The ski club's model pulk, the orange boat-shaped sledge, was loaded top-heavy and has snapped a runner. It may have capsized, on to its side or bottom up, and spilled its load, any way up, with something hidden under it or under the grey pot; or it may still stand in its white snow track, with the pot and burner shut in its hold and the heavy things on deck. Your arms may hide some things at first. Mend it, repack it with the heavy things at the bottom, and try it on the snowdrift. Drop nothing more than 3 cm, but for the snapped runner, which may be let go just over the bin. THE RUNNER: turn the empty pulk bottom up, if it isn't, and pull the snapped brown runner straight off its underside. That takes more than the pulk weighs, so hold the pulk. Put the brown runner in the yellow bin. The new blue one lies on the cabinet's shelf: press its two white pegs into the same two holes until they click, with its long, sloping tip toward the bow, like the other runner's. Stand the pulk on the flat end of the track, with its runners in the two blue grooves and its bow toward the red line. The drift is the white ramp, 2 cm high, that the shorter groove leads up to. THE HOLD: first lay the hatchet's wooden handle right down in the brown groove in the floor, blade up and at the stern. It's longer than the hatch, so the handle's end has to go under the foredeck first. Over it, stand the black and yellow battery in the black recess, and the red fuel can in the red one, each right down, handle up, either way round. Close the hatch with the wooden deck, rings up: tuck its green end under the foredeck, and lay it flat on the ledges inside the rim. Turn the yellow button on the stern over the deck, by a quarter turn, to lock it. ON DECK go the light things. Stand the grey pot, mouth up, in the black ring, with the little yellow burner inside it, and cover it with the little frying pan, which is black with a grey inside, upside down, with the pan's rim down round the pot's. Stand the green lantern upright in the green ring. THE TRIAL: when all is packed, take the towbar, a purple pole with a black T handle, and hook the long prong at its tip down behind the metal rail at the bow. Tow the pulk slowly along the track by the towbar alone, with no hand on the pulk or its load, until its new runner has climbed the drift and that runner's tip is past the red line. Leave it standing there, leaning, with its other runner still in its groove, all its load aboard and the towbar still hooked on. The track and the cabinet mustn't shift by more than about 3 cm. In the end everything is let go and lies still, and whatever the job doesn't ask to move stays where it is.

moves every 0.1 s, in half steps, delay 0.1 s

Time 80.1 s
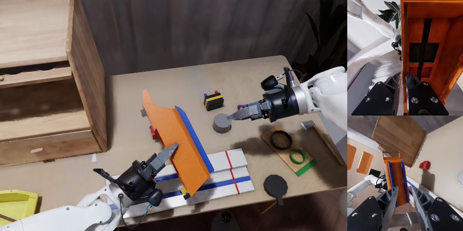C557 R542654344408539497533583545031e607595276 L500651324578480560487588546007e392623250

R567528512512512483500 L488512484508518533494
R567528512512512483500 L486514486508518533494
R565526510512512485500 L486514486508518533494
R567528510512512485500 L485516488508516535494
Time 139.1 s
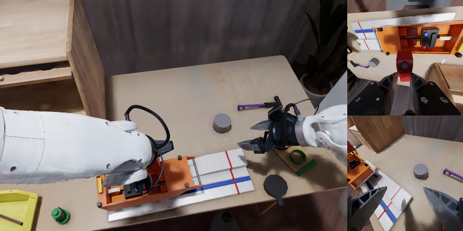C557 R560679345438572531563523574085e617602254 L483659323507589545402515486022e435541268

R554520517492510479500e498514504 L501522474501498510490
R560522519493510477500e495518505 L499522476503496510490
R555524513492510479500 L503522476503496508490
R553522512490510481500 L501522476501496510490
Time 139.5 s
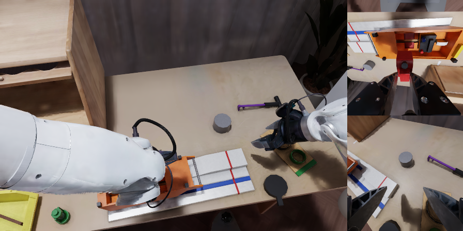C557 R572684347453583530572516568085e616604255 L484663319500588547402509483022e441542271

R561524515491512477500 L501522476501498510490
R554520517492510479500 L500518480501498508490
R547518514494508483500 L498514484501498506490
R541516511494508485500 L499510488
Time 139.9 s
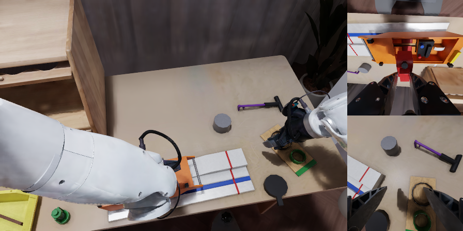C557 R584689350469591527578508562085e615606258 L484666316494587549402504481022e446543273

R535516508494506485500 L499508488500500504490
R527512509495506489500 L499508490
R521508509497504492500 L501506492
R513504506 L499506494
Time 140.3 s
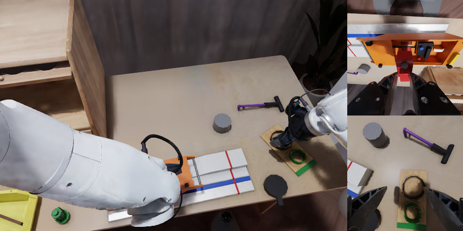C557 R591692351479595524581503558085e613608260 L484667315493587549402503481022e448544274

R507502505498502496500 L499506494500498504490
R511504505 L499506492
R511504507498502496500 L501506494
R513504506499504494500 L499506494500500502490
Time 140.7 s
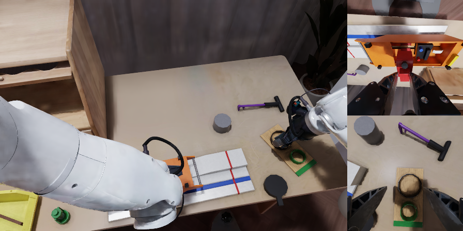C557 R594693351483596523582501557085e613609262 L484668314491587549402502480022e449545274

R509504505 L499506494500500504490
R510504503498502496500 L499506492
R506502503 L500504496
R498498504
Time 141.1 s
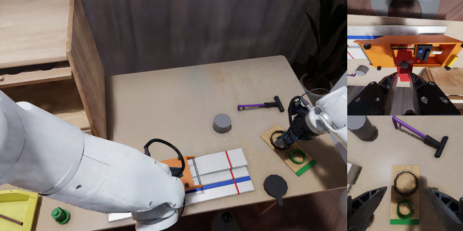C557 R595694352486596522583499555085e612609262 L484668314490586549402500480022e450545275

hold
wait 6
L498506500502498500490
L498510500
L498522500
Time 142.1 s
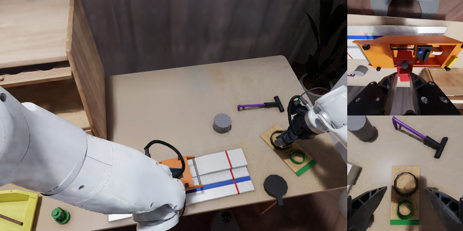C557 R595694352486596522583499555085e612609263 L484670313489586550402500479022e451547276

L498532502
L498538500
L498536500
L498524502
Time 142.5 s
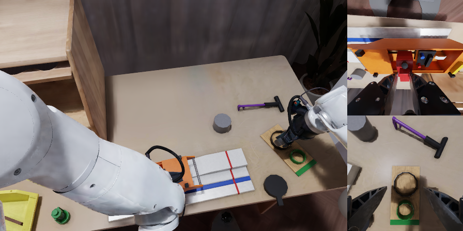C557 R595694352486596522583499555085e612609263 L484677313489586550402500479022e453551279

L498520502
L500518502
L500518500
L500516502
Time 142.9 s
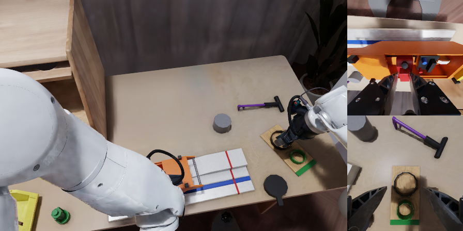C557 R595694352486596522583499555085e612609263 L484681313489586550402500479022e455555281

L498512502
L498512502
L498514502
L498510502e493516509
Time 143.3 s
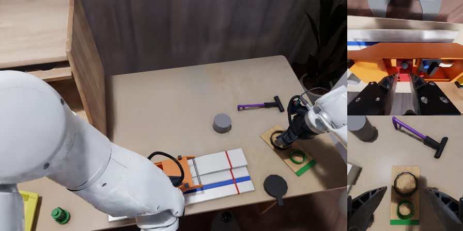C557 R595694352486596522583499555085e612609263 L484683313489586550402500479022e455556282

L498504502e491512507
hold
hold
hold
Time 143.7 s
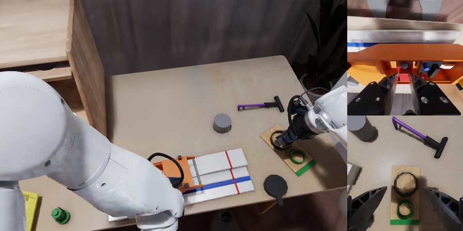C557 R595694352486596522583499555085e612609263 L483684313489586550402500479022e455558284

L500504502
L500510502
L500512500
L500512500
L500512500
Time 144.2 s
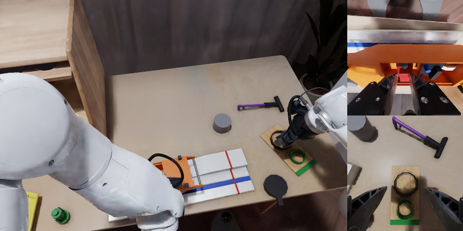C557 R595694352486596522583499555085e612609263 L484686314489586550402500479022e455560284

L498512500
L500512498
L500500500
hold
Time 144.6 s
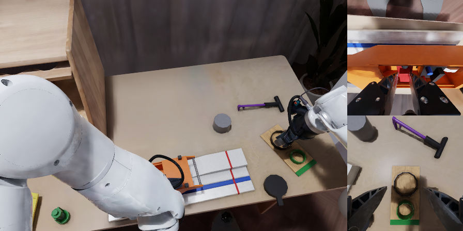C557 R595694352486596522583499555085e612609263 L484687314489586550402500479022e456561285

hold
hold
hold
L500500500502500500514
L500500500502500500509
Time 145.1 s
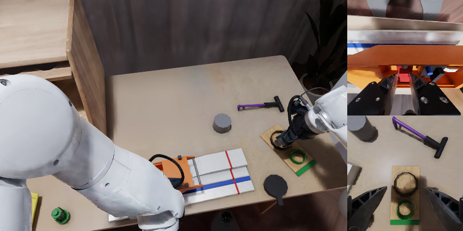C557 R595694352486596522583499555085e612609263 L484686314489586550402500478023e455561285

L500500498500500500506
hold
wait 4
L500488500
L500476500
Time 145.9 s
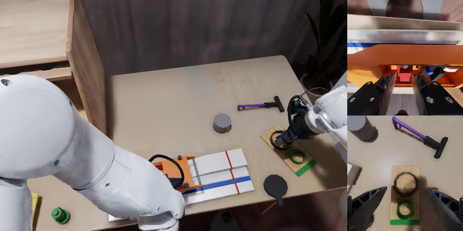C557 R595694352486596522583499555085e612609263 L484686314489586550402500479031e455559284

L482466498500500500491
L466462494500500500491
L447476488500500500495
L442490483
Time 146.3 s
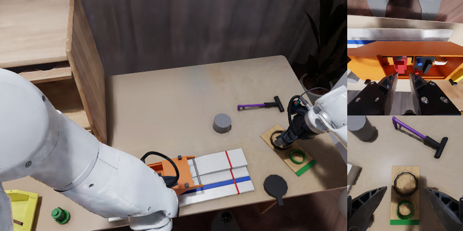C557 R595694352486596522583499555085e612609263 L478680312490586550402501479022e450554281

L446498483
L459504489
L467508492
L473510493
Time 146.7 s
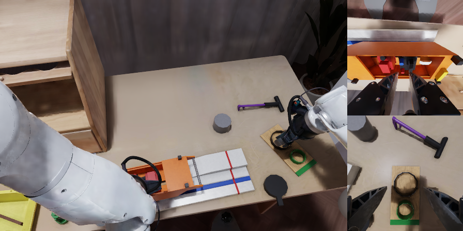C557 R595694352486596522583499555085e612609263 L469680310489586550402500479022e445552280

L483508494
L492512497
L498514500
L498516502
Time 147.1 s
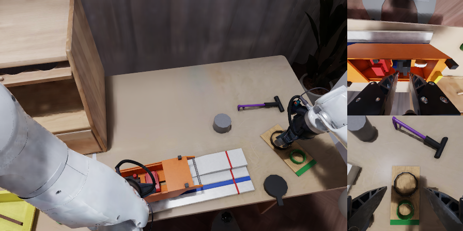C557 R595694352486596522583499555085e612609263 L467683308489586550402500478022e445554281

L498514504
L498514504
L500514504
L500510504
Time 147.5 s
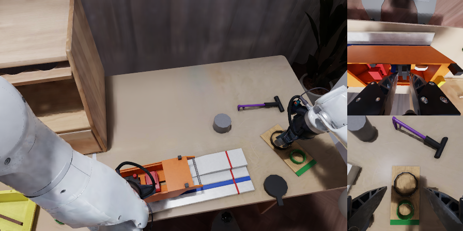C557 R595694352486596522583499555085e612609263 L467686309489586550402500478022e445556282

L500504504502500500478
L500500504502500500478
L500502502500500500491
L500502502500500500491
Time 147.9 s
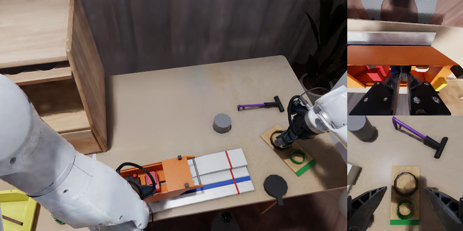C557 R595694352486596522583499555085e612609263 L467686309489585551402501478010e446557283

L500502502500500500491
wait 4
L500498502504500500491
L500494500508500501491
L500492498514502504491
L500494498516502504491
L500498496510500501491
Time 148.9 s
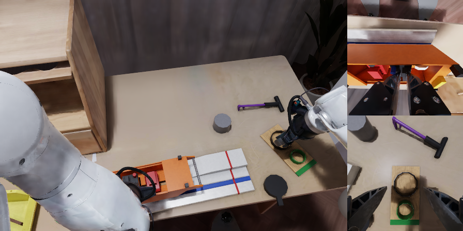C557 R595694352486596522583499555085e612609263 L467685309488581558402501479010e448558284

hold
hold
hold
hold
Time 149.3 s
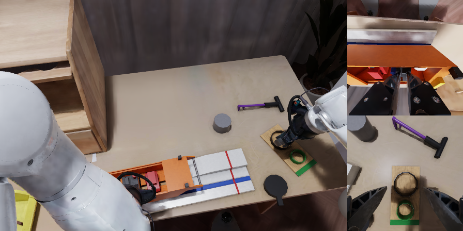C557 R595694352486596522583499555085e612609263 L467685309488580559402501478010e449560285

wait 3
L500504502
L502508502
L500510502
L500510502500500500491
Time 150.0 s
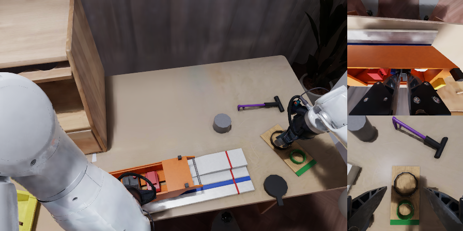C557 R595694352486596522583499555085e612609263 L467686309488580559402501479010e450561285

L500510502
L500510502
L500500500
hold
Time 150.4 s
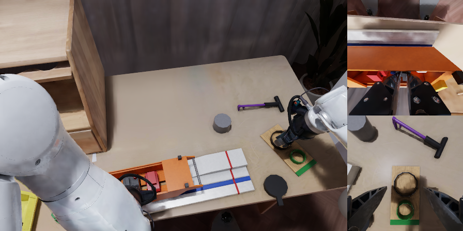C557 R595694352486596522583499555085e612609263 L467686309488580559402501479010e450562286

hold
hold
hold
R497524508 L500502500500500500514
R492548513 L500502500500500500509
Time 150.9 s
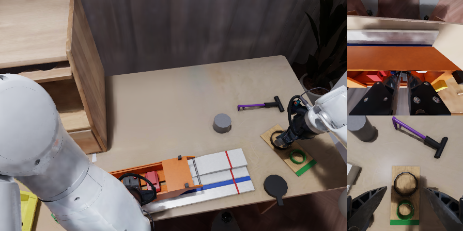C557 R595695353486596523583499555085e611610264 L467686309488580559402501479012e450562285

R491550509 L500502500500500500505
R493540505
R500520504500500500460 L500492500
R500508498500500502460 L500484500
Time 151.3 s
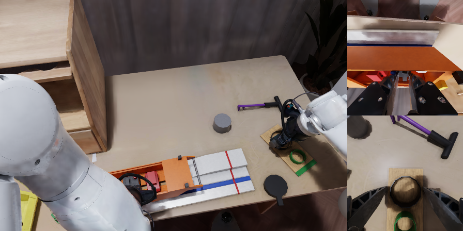C557 R594703355485596523583500555072e609614266 L467686309488580559402501479019e450561285

R502502498500500500460 L500472500
R500502498500500500460 L500470498
R500502498500500500460 L500472500
R502502498500500500460 L500476498
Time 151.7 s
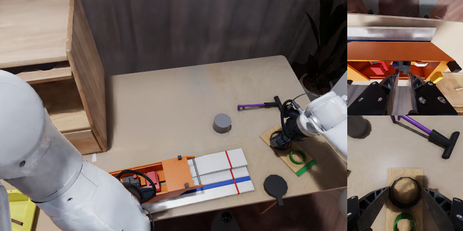C557 R594703355485596523583500555070e609614266 L467681309488580559402501479019e449556283

R500502498 L500482498
R500502498 L500486498e509482489
Re502488504 L498486498e509482489
Re502488504 L498484500
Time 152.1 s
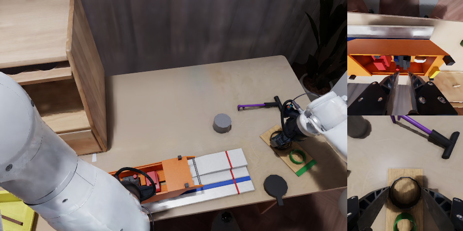C557 R594703355485596523583500555070e609614266 L467678309488580559402501479019e449552280

R502502496 L500484498
L500488498
L500494498
hold
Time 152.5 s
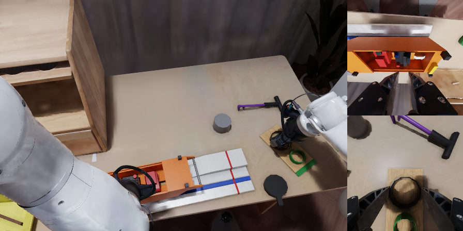C557 R594703355485596523583500555070e609612267 L467675309488580559402501479019e448550279

hold
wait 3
R498484498 L494500499500496498481
R497466496 L490498501498490496481
R476448497502494502490 L484498498497486496494
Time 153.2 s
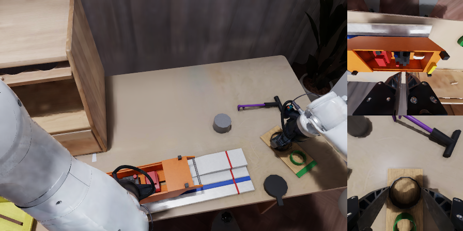C557 R593700353485597521583500556070e610611266 L465675308487581558403502474000e445550278

R454442494502490504490 L482498500495484493500
R448448494502488502490 L482496502495484493500
R447452491504486502490 L479494504497482494500
R443454487503486504490 L477494503497480492500
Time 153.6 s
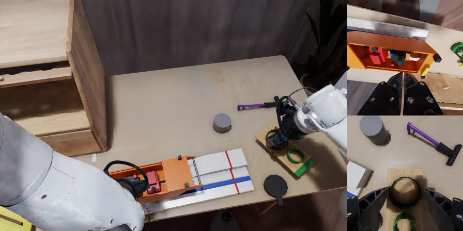C557 R582691350482596520577502563070e612608264 L461674308484584553408506462000e439549277

R441454487503486504490 L477496503497480492500
R457464493504490502490 L483496504498486496500e487492492
R457466493504490502490 L483496504497486496500e489492491
R447462490502486504490 L479496506497482494500
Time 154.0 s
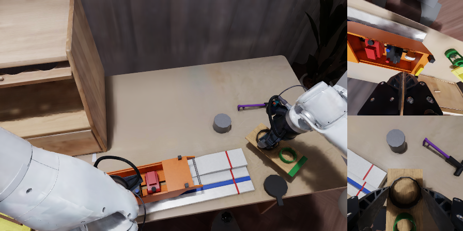C557 R574686346479596519573503569070e613606263 L458674307482586548412508453000e434548275

R437456486502484504490 L475494505497478492500
R457468493504490502490 L481496504497486494500
R453474492503488504490 L481496506497486494500
R443474487502486504490e499488510 L477496503497480494500
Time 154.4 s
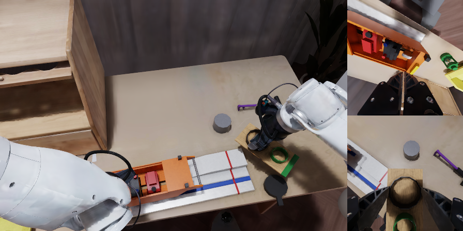C557 R562680343474595516565505576070e613605263 L454673307481588542421511440000e428548272

R431472484502484504490e496482514 L475494503497478494500e478496485
R451478490504488502490 L483496504497486496500
R451478490504488502490 L481496506499486494500
R439476485502486502490 L477496503497482494500
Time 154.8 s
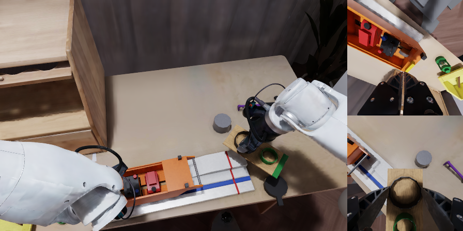C557 R553677339472595514559505581070e612603265 L450673307480590538428513432000e423547270

R428472483502482504490 L475496503495480493500
R451478490504486502490 L481496506497486494500
R449480488502488502490 L479496506499484494500
R437478484502486504490 L477496503497480494500
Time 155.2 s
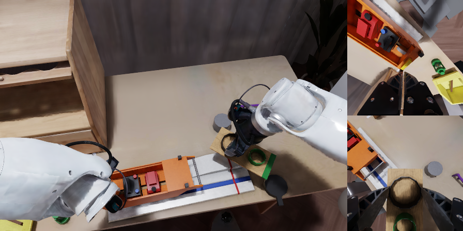C557 R541674335469594511550507586070e611600269 L446672307480593532438514423000e418547267

R429472483503482504490 L475494503495480493500
R451480488502488502490 L481496504497486496500
R449482488502488502490 L481496504498484496500
R437480484503484504490 L478496501497480494500
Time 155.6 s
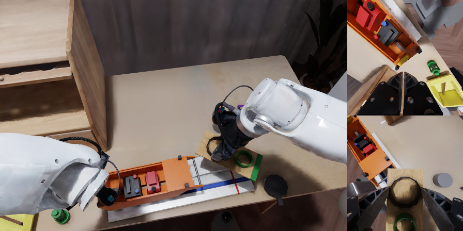C557 R528670331466594508540507591070e607598274 L442671307481595526450514414000e413548263

R428478479502482504490 L473494505495480491500
R449482488502488504490 L479496506497486494500
R449484490504488502490 L479496506498484496500
R437486484502484504490 L478496501497480494500
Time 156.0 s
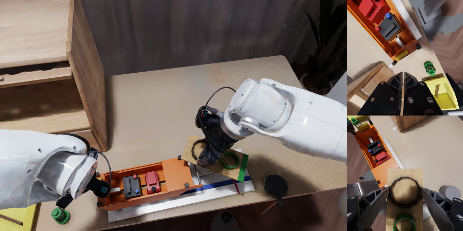C557 R519668328463593505533508594070e604596279 L439671307483596521460513409000e409549261

R426484477502480504490 L473494503497480494500
R449486488502488502490e477478527 L479496504497486496500
R447484486502488504490e475472527 L481498504497484496500
R439484487503484504490 L477496503497480494500
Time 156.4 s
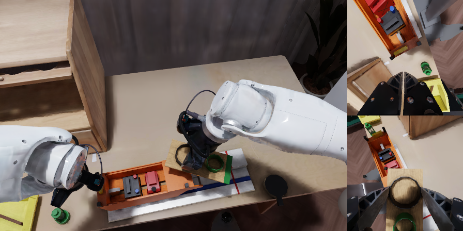C557 R507667323461592501522509597070e599595285 L435670306485598516472511405000e406549258

R428484481503482504490 L473494503495478491500
R449488488502488502490 L479496504497486494500
R447486486502488502490e467472526 L479496504498486496500
R438486482502486504490e458466531 L478496501497480494500
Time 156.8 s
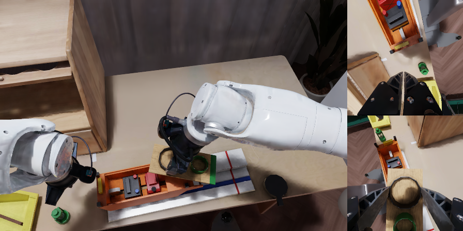C557 R495665319459591496512509599070e592593291 L431669306488599511485510402000e402551255

R430484481503482504490 L473496503495478493500
R451488488502488502490 L479498504497486496500
R449494486502488504490 L479496504498486496500e483512488
R437498484502486504490e448474526 L476496501497480494500
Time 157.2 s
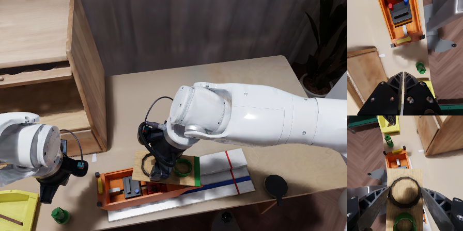C557 R482664315457590492500509600070e582588297 L427668306492600506499506400000e399552252

R428504477502482504490e436470528 L473496505495478493500
R453500490504488502490 L479496504497486496500
R451502488502488502490 L483496504498488496500
R443504485502486502490 L484498500497486496500
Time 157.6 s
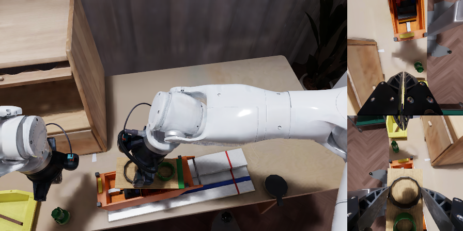C557 R473665312457590489492508599070e574586300 L424668306496600503509504400000e396554250

R442506481500486504490e444484515 L482498502497486496500
R453504486500490504490e454480511 L484498502498490496500
R470502494502494500490 L488498503500492498500
R474500495502494500490 L490498503498494500500
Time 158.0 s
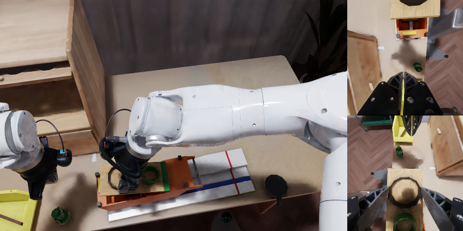C557 R464667308457589485484508598070e565585303 L421667306499600501517501401000e395555249

R474498495502494502490 L492500503498496500500
R478498495502494502490 L492500501
R482500496e480484502 L494502499500496500500
R482500498502498502490e480482502 L494500501
